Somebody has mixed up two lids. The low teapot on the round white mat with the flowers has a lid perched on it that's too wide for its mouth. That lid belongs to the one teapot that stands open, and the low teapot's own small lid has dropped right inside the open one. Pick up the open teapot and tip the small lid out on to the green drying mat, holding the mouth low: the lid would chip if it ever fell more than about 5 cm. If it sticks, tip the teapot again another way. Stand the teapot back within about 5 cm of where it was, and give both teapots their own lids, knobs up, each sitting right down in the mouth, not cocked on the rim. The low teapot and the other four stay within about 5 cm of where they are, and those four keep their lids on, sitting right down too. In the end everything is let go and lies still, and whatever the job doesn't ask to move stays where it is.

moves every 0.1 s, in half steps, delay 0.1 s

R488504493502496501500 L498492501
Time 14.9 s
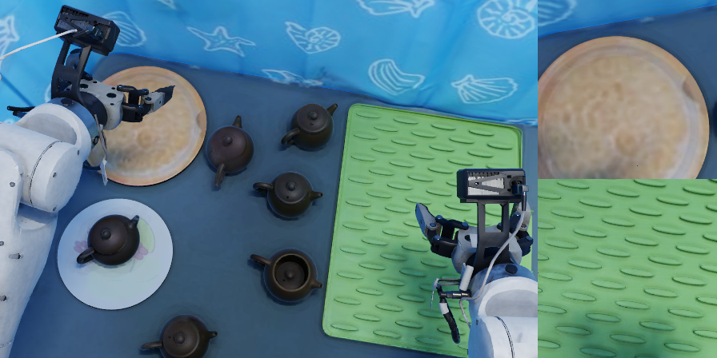C573 R569686302502560580600497500121e566678178 L454684348525560576595501468121e413671230

R476508486505490503500 L496482499
R448520468509480504500 L490460501503500497500
R430528454512474505500 L484446502507500496500
R419538443510470506500 L482438503507500496500
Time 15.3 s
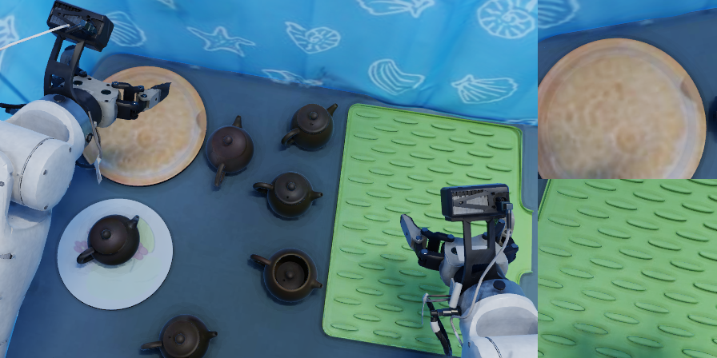C573 R559688297490554584599499513121e566676169 L452678348526558577595500468121e412670231

R414538442512470505500 L482438503505498497500
R413540444512470507500 L482434503505498497500
R411542447512468507500 L484434502505500495500
R415548452508474506500 L482434503507500496500
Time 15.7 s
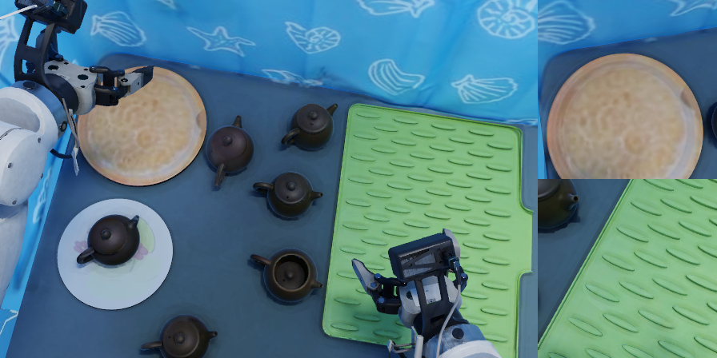C573 R539695286467542584593501537121e565670155 L449664348528555579595498468121e411669234

R414552457505478505500 L480436503507498496500
R412548463507480504500 L484440502505500497500
R415548469505482503500 L484440502505500497500
R429540475503486503500 L486450502505500497500e473484515
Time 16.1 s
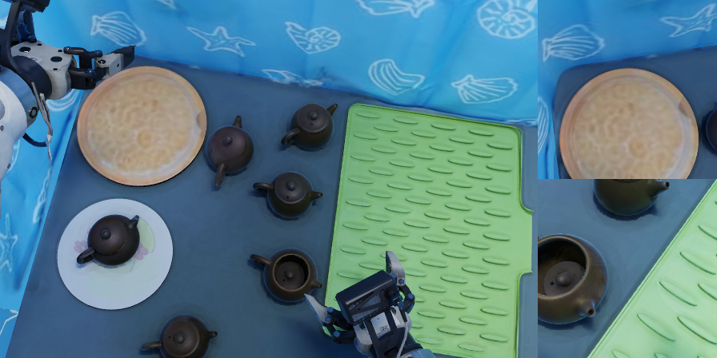C573 R524703280456537582588500548121e565668151 L446654348529552580595496468121e409667237

R441532480503488503500 L488460501e470484512
R461522487502492501500 L490474503
R475514492502496501500 L496482501502500499500
R489504497 L498490501
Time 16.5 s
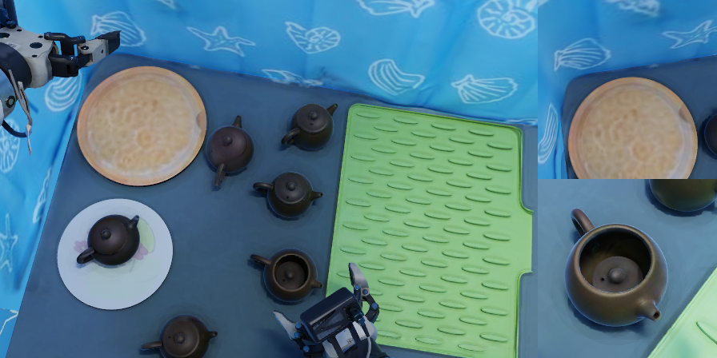C573 R516708277450535580585500553121e564668151 L444649349530550581595496468121e406665239

R496502499 L500496500e489496499
Le489496499
hold
hold
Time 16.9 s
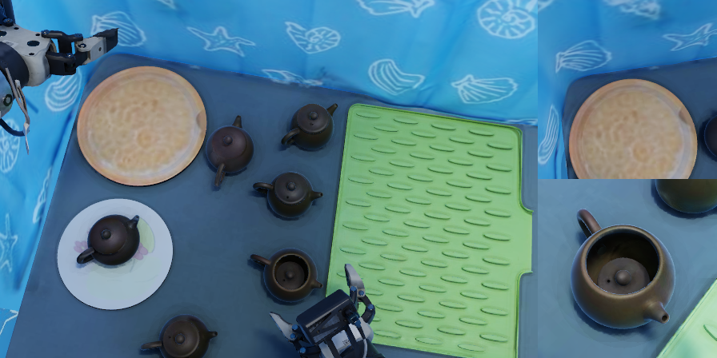C573 R515708277450535580585500553121e564669152 L444648349529550581595496468121e405664239

hold
R495506505500498500500
R492514508500496500500
R486528516500492500500
R481538524500488500500
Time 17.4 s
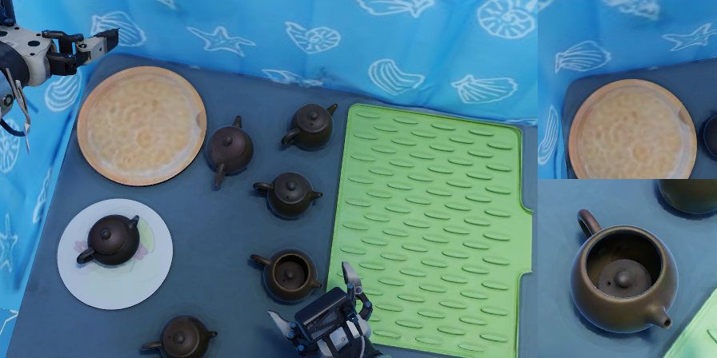C573 R514711279448535578583501555121e564670154 L444648349530550581595496468121e405664239

R484542525500492500500
R487540522
R487536514
R490534511
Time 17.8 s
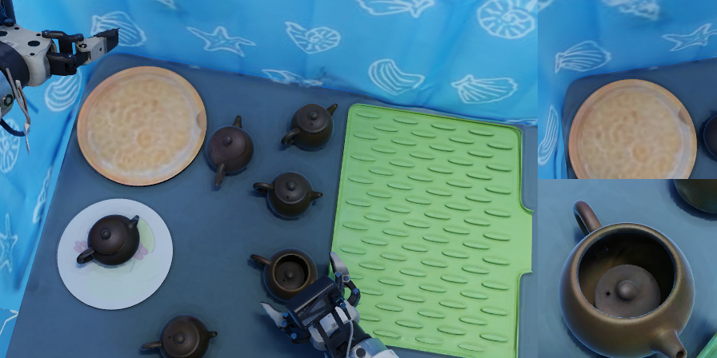C573 R511720283445535576581500558121e563674161 L444648349530550581595496468121e405664239

R494528508
R496522507
R497512505
R499508504
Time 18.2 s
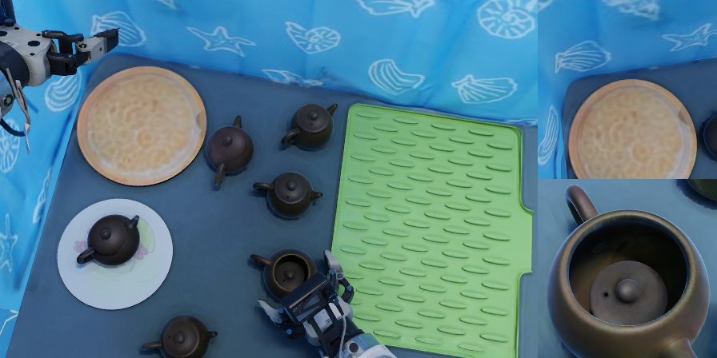C573 R510724284445535576581501558121e563675163 L444648349530550581595496468121e405664239

R499504502500498500460
R500502500500498500460
R500500500500500500460
R500500500500500500471
